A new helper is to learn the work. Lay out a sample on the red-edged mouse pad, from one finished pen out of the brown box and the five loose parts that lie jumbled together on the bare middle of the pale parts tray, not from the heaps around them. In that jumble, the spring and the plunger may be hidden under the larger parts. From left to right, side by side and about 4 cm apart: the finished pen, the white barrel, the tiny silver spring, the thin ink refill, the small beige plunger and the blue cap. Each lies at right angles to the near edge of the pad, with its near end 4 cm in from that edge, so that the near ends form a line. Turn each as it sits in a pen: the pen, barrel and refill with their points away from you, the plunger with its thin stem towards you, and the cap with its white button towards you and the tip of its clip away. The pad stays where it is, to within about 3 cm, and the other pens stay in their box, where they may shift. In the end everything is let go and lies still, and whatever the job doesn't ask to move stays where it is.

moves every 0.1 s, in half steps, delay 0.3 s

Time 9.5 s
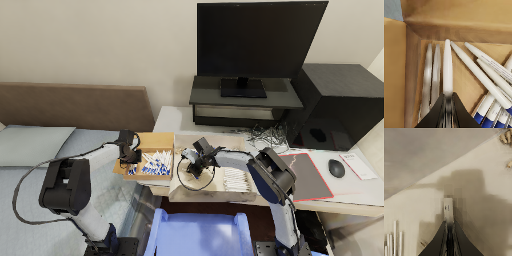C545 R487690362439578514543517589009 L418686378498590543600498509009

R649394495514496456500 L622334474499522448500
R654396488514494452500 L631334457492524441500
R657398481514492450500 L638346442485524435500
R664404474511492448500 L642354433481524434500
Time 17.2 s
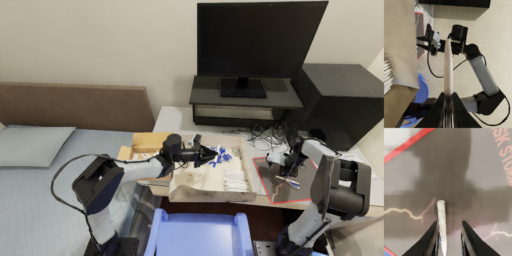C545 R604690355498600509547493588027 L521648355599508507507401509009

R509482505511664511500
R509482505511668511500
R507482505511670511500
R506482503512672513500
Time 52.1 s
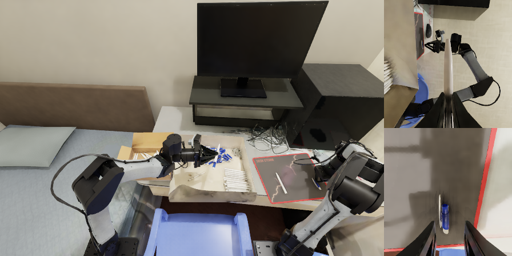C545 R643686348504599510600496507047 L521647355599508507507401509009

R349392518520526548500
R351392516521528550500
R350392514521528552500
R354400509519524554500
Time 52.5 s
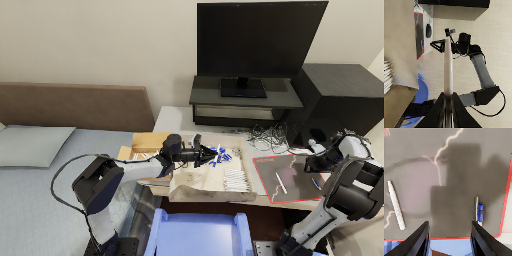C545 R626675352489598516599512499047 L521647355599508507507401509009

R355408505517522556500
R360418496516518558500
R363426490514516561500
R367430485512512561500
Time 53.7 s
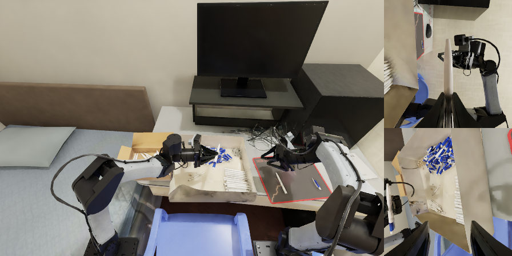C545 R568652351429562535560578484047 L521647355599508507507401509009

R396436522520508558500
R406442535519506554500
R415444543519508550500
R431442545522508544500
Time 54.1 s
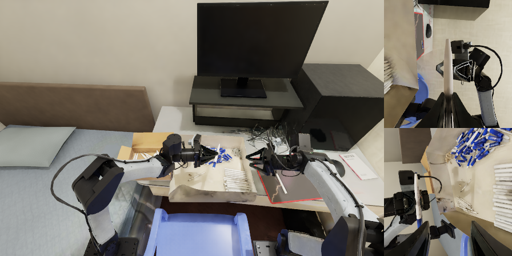C545 R549651349417541538537591483047 L521647355599508507507401509009

R445446545521508536500
R473448538521510523500
R491448527524508515500
R502450514523506509500
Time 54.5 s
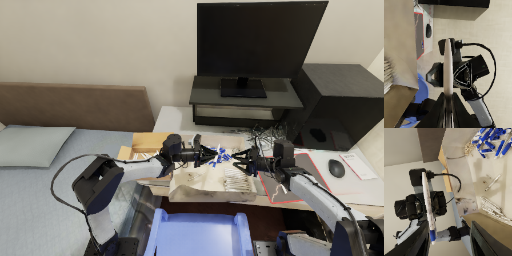C545 R535651354411523539516596479047 L521647355599508507507401509009

R503460508521504505500
R503470504516504502500
R502476502516504500500
R502478502516502500500
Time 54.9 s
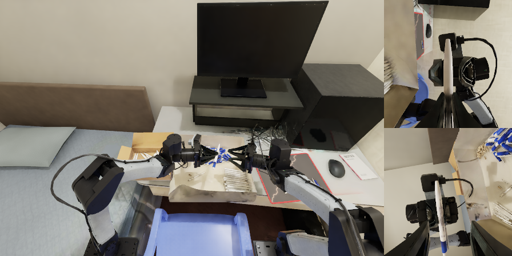C545 R534648356411518542511598482047 L521647355599508507507401509009

R502476500516502500500
R502476500516502500500
R502478500514502500500
R502478500514502500500
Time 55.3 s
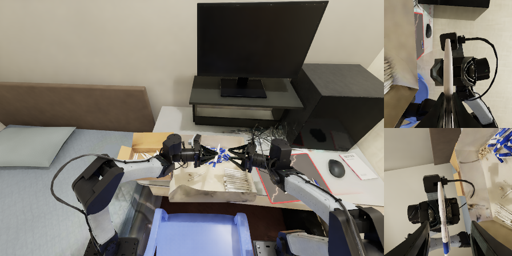C545 R535648356411518542511598482047 L521647355599508507507401509009

R502478500514502500500
R502478500516502500500
R502478500516502500500
R502478498514502500500
R502480498512502500500
R502480498512502500500
R502480498512500500500
R501480496512500500500
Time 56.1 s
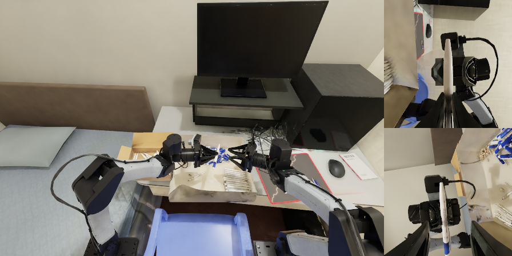C545 R535647357411517543511598484047 L521647355599508507507401509009

R501480496512500500500
R501482496512500500500
R501480496512500500500
R501480496512500500500
R501482496512500500500
R484480504514500500500
R469480510516500500500
R456480518516500502500
R459476524516504502500
R471468526518506502500
R477460527521506503500
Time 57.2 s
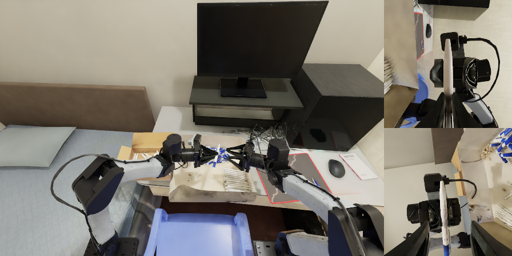C545 R530649357410517541512598485047 L521647355599508507507401509009

R479456527521506503500
R481458525521504503500
R483458520519504504500
R490460517519504504500
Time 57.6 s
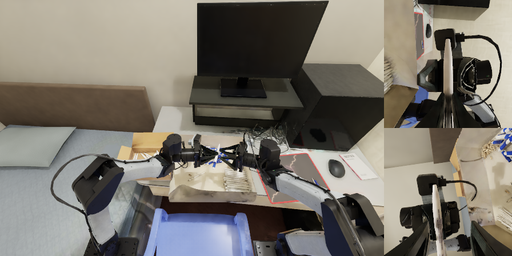C545 R525650359411517542512598485047 L521647355599508507507401509009

R488460518517504504500
R486462518517504504500
R484462518517502504500
R488462516517502504500
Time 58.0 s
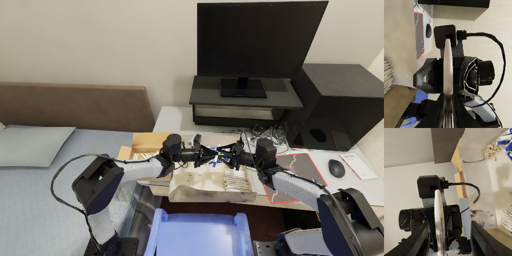C545 R522649360411517542512598486047 L521647355599508507507401509009

R494462515517502504495
R498460512517504504495
R499460510516502502492
R499462508514502502492
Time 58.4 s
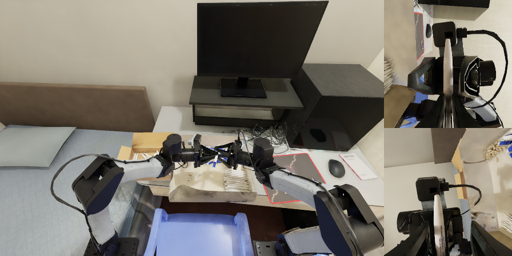C545 R521650361411516542512598487044 L521647355599508507507401509009

R499462508514502502492
R499464506514502502492
R499464506514502502492
R499464506514502502492
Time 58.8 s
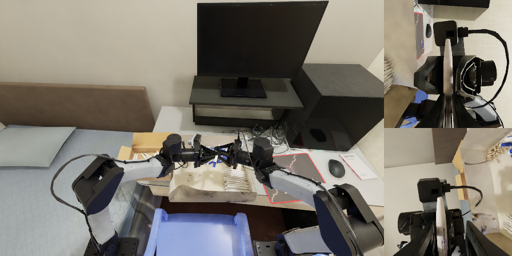C545 R521649361411516542512599487034 L521647355599508507507401509009

R499464506514502502492
R499464506514500502492
R499466506514500502492
R501466506512500502492
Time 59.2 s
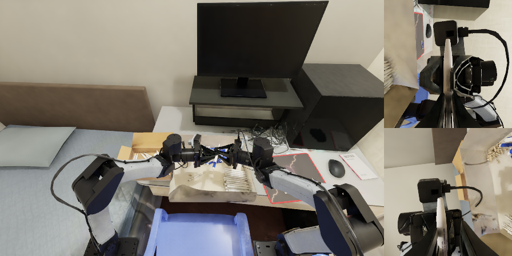C545 R521649362411516543512599487022 L521647355599508507507401509009

R501470506512502502493
R501472504512502502494
R501474504510502503495
R501476504510502503495
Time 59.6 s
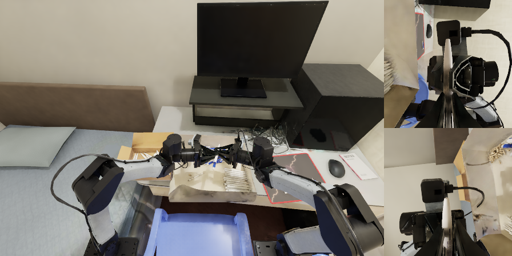C545 R520648362411515543511599489011 L521648355599508507508401510009

R501474504510502503495
R501474504510502501495
R500474502510500501506
R500474502510500503500
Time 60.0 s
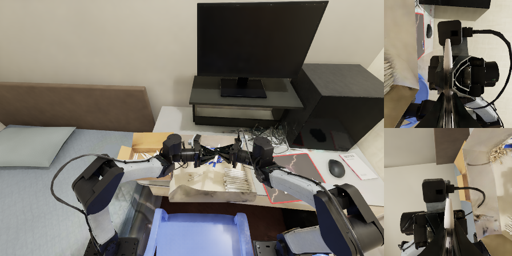C545 R520648362411515543511599489009 L521648355599508507508401510009

R500476502510500501500
R501474504510502501500
R501476504510502501500
R501476504510502501500
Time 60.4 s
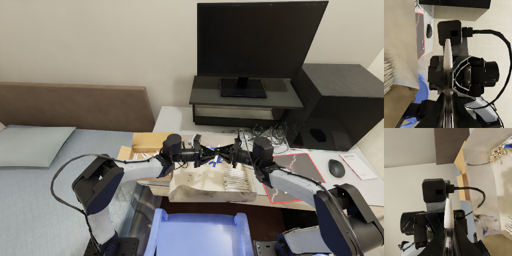C545 R520648362411515543511599489009 L521648355599508507508401510009

R500476502510500501500
R500474502510500503500
R501474504510500503500
R501476504510502501500
R501476504510502501500
R501476504510502501500
R501476504510502501500
R500476502510500501500 L500498500500500498531
R500474502510500501500 L500498500500500498531
R500476502510500501500 L500502500498500500518
R501474504510502501500 L500510498
R501474504512502502500 L500514498495500505500
R501474504512502502500 L500514498495500505500
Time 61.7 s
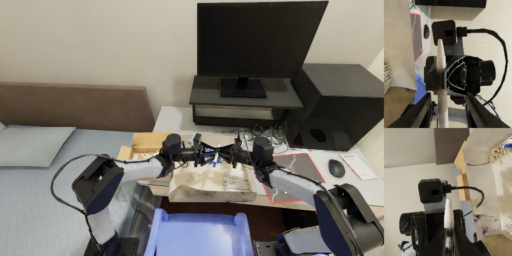C545 R520648362411515543511599488009 L521646355600505507505400507039

R501474504512500502500 L478508499493500505500
R500474502512500502500 L455504498495500505500
R517472494511500494500 L412496491495500511500
R537472487510502487500 L378482490500500516500
R576472476510500468500 L363480488506498529500
R607464470510496454500 L365492483507500541500
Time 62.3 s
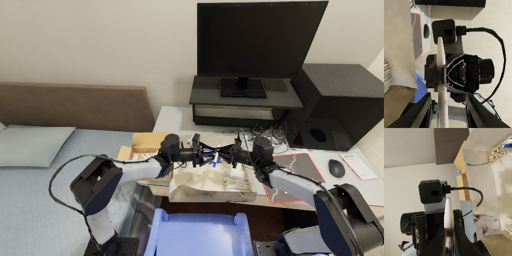C545 R520648362411516543512599488009 L516646355600506508506400507039

R632478475506492439500 L376518476503502554500
R641508471496486426500 L382538475498502563500
R647544467483482417500 L385540473498502565500
R648564460475478415500 L380538465498504565500
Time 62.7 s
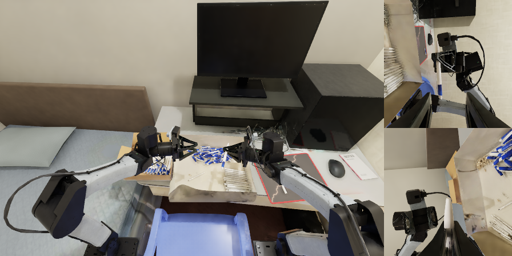C545 R536643363417530548529595491009 L494636357598516515516401496039

R652576460474478411500 L376538462498502565500
R650574456478476408500 L372534460498500565500
R638578462487474403500 L371532456498500563500
R632580473495472400500 L371526454498500563500
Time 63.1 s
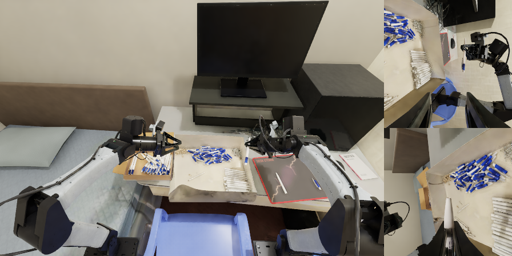C545 R563649366438567542568572485009 L474634359588542522545411488039

R617594485505470399500 L371522452500500563500
R607604498513468399500 L371516452500500563500
R587606503513470414500 L372514450500500561500
R573584515517472427500 L375510452500500561500
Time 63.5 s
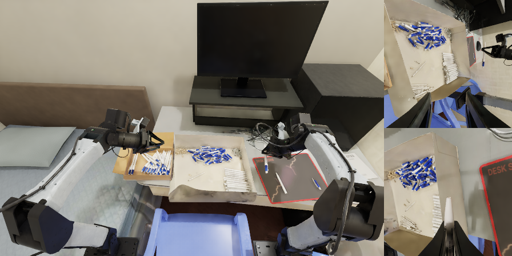C545 R579660363466587535592539492009 L458633359575559529565425485039

R554554527515478448500 L397512451497502551500
R542544527511484462500 L417512452494502543500
R527546519499490478500 L450514454490504528500
R517556506491494489500 L472514459486504518500
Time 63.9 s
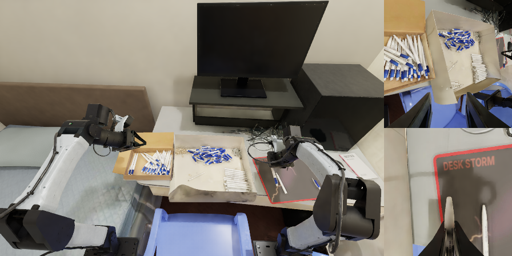C545 R589679360494595531600505505009 L439632359556574538583447482039

R508552501487496494500 L485510462485502510500
R505546495488496498500 L491508465487502506500
R503526496492496497500 L494506469486500504500
R502510498 L494506469486500504500
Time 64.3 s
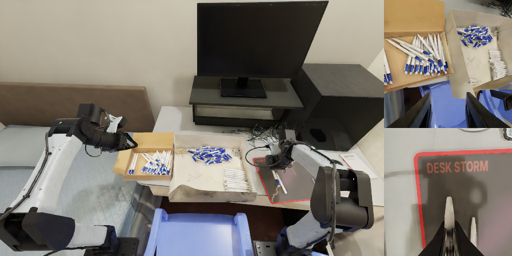C545 R592688362499596527600499508009 L434632357548579538588456481039

L494506469486500502500
R502494500 L494506469486500502500
R502494500 L494506469486500502500
R502494500 L496506468486500502500
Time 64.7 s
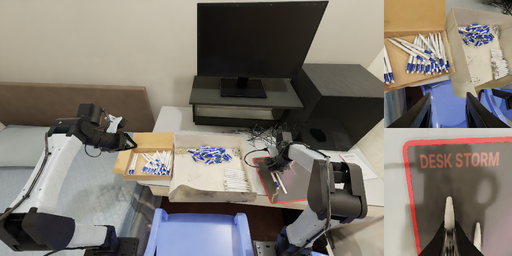C545 R592692362499597523600499509009 L434633357548580538588457480039

R502496500 L496506468486500502500
R502494500 L496506470486498502500
R500494500 L496506470486500502500
R500494500 L496506470486500502500
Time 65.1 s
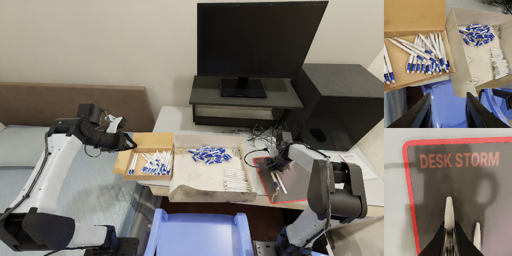C545 R592692362499597523600499509009 L433633357547580538588457480039

R500494500 L496506470486498502500
R500496500 L496506470486498502500
R500494500 L496506470486500502500
R499504496500498500500 L496506470486500502500
R499512494496498501500 L496504470486500502500
R499520490494498501500 L496504470486500502500
R498526486490498501500 L496506470486500502500
R498530484490498501500 L496506470486500502500
R498530482488498502500 L496508470486500502500
R498530482490498503500 L496508468486498502500
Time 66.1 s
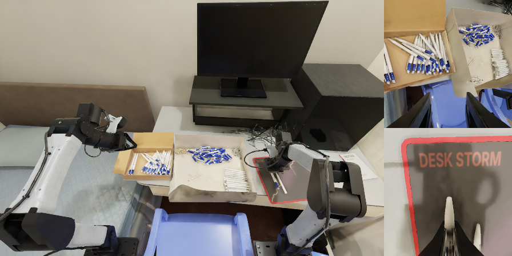C545 R592694361499598521599499510009 L433632357547580538588457480039

R500528482490498503500 L496508470486498502500
R500520486492500501500 L496508470486498502500
R501512490 L496508468486500502500
R501512490494500501514 L496508470486500502500
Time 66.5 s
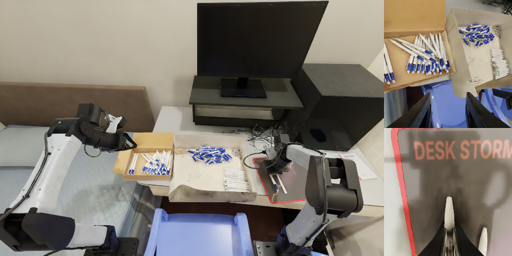C545 R591698360498599516599500511009 L433632357547580538588457480039

R501512490494500501511 L496508470486500502500
R499512490494500503506 L496508470486500500500
R498512488494500503500 L496508470486498502500
R498512488494500503500 L496508470486498502500
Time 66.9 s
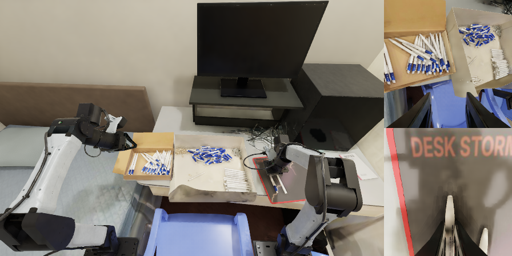C545 R592698360499599516599499511020 L433632357547580538588457480039

R498512488494500503500 L498508470486498500500
R499492494500500502500 L498508468486500500500
R500472498508500501500 L498508470486500500500
R499444504516498498500 L498508470486500500500
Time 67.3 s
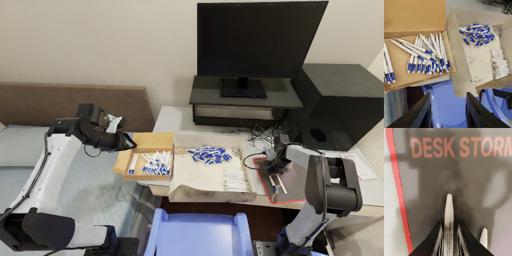C545 R592698360499599516599499511020 L433632357547580538588457480039

R497416508524494497500 L498508468486500500500
R483384508519480493500 L498508468486500500500
R468370500509466493500 L498508470486500500500
R445354493496446488500 L498508468486500500500
R433346481490434485500 L498508470486500500500
R407362466485424482500 L498508470486500500500
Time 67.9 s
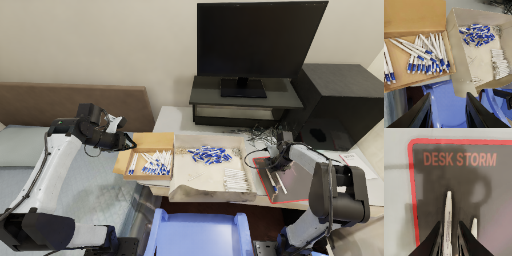C545 R590685362500597525598496518020 L433632357547580538588457480039

R389382454485418482500 L498508468486498500500
R368424451488416483500 L498508470486500500500
R362456460492418487500 L498508468486500500500
R357490472496418486500 L498508470486500500500
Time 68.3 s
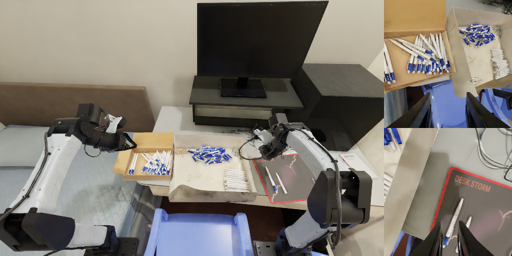C545 R574663365498597525584489553020 L433632357547580538588457480039

R357506487500420488500 L498508470486500500500
R357522499502416488500 L498508470486500500500
R358528509507414489500 L498508470486500500500
R357536519509410489500 L498508468486498500500
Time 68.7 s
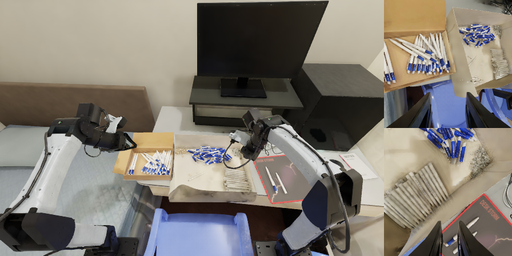C545 R546661359493598519546487588020 L433632357547580538588457480039

R357542521511406489500 L498506470486500500500
R358546523511404489500 L499504476488500502500
R362548522509404489500 L497504480490500501500
R391548518505420489500 L498502482492500501500
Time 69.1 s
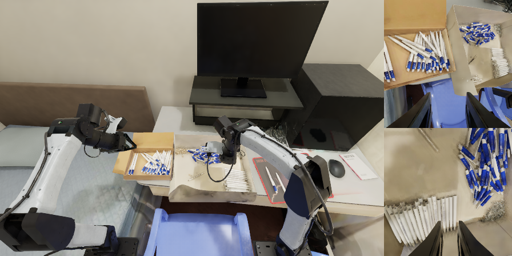C545 R525668359491598515506485599020 L433633355547580536588457481039

R421552512501436490500 L498504484492500501500
R462556503494460489500 L498504484492500501500
R482558500491474489500 L498504484492500501500
R496552499491486489500 L498504484492500501500
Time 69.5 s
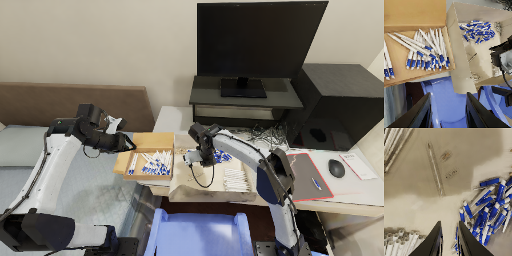C545 R505679361491599512463486592020 L433633355547581535588457482039

R499544496491492491500 L498504484492498501500
R499522496493496495500 L498502488
R498504498 L499500492
R496492501 L499500494
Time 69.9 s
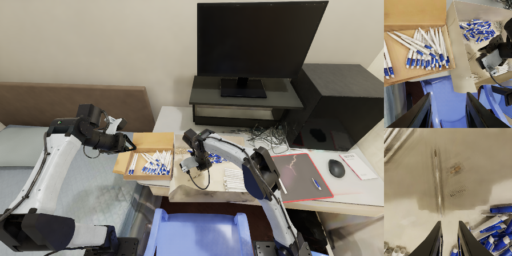C545 R503691361497600505453494588020 L433633354547581534588456482039

R496490501 L497500494
R496492501 L499500496
R498492500 L499500496
R498492498 L499500496
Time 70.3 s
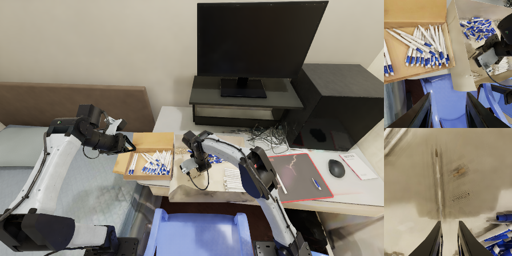C545 R503691361497600505453494588020 L433633353547582534588456482039

R498494498 L497500496
R498494498 L499500496
R498494498
R498496498
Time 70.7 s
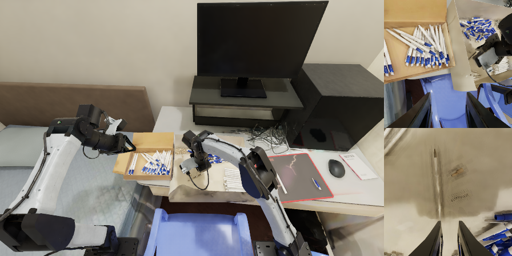C545 R503691362497600505453494588020 L433633353547582533588457483039

R499496496
R499496496
R499496496
R499496496
R499496496
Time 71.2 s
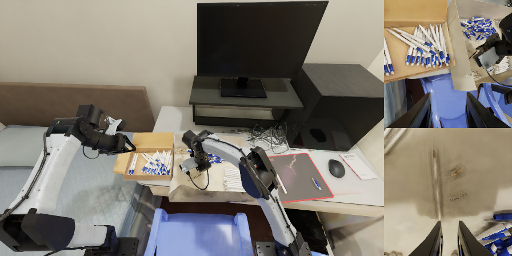C545 R503691362496600505453494588020 L433633353546582533589457483039

R499496496
R501498496
R501500494
R501502494
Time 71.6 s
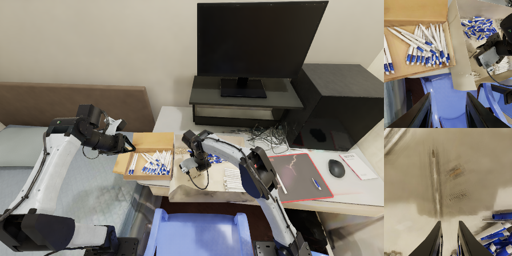C545 R502690362496600506453493588020 L433633353546582533589457484039

R501502494
R505514489496498497500
R508526483491498495500
R512538480489498493500
R513546476487498494500
R513538478489498493500
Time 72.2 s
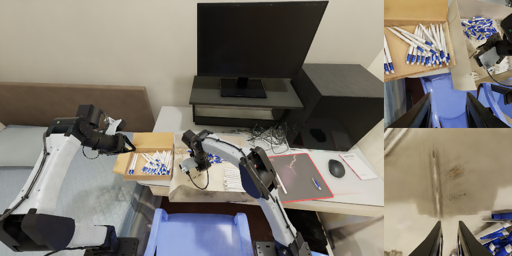C545 R502691362496600505452494588020 L433633353546582533589457484039

R510534483489500495500
R504528487492500497500
R504528487492500497500
R504524487494500497500
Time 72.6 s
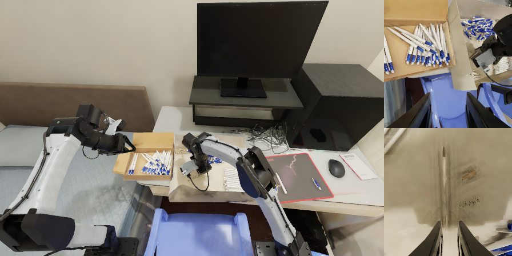C545 R504695360500600501451499587020 L433633353546582533589457484039

R504522487494500499500
R504522487494500499500
R506526487492500497500
R506528487492500497500
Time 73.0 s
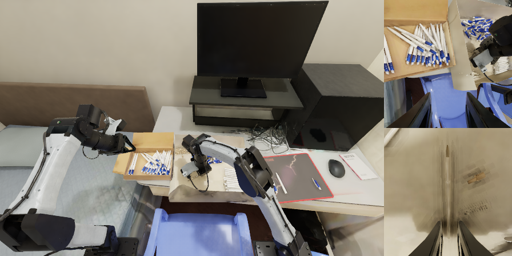C545 R504698360501600500451501587020 L433633353546582533589457484039

R506528487492500497500
R506528487492500497500
R506528487492500497500
R506528487492500497500
R506526487492500497500
R506526487492500497500
R506526487492500497500
R506526487492500497500
R506526487492500497500
R506526487492500497500
R506526487492500497500
R506526487492500497500
R506526487492500497500
R506526487492500497495
R506526487492500497495
R506526485492500497492
R508526483491500495493
R508526483491500495494
R510526483491500495495
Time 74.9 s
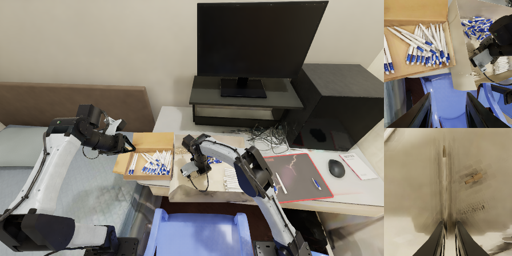C545 R504698360500600501451500587011 L433633353546582533589457484039

R510526483491500495495
R512526482491500493500
R512526482491500493500
R512526482491500493500
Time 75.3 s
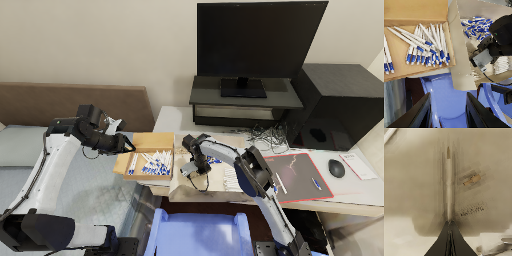C545 R504698360500600500451500587002 L433633353546582533589457484039

R512526484491500493500
R508504487496500497506
R507484489500500502500
R503458492505500505500
R499430496509500511500
R502406498514504514500
R502380502518506518500
R528356500521522519500
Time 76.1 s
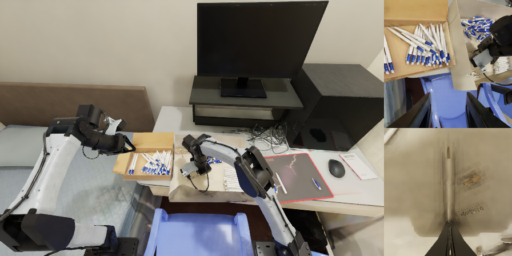C545 R504698360499600500451499587002 L433633353546582533589457484039

R554348499521536521500
R599352485516558518500
R629360485514574516500
R647366481512584515500
